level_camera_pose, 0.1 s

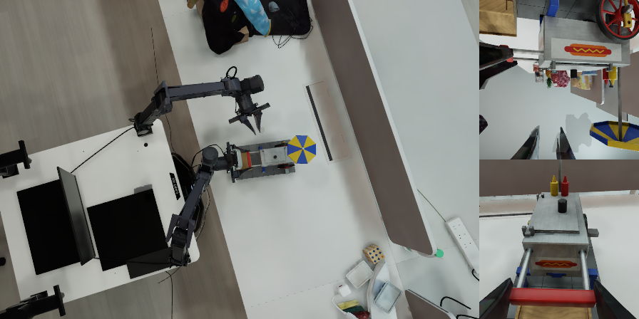R 36 1333 122, 96 26 13, 14 0 -99, 67. L 68 1250 230, 37 42 -83, 91 0 41, 21. Camera 1469, 0 100 9, 100 0 0
R509833280596526513514500401067 L517812308537542417591500541021

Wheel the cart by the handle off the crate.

R509833280596525513513501401027 L517813308537542417591500541022
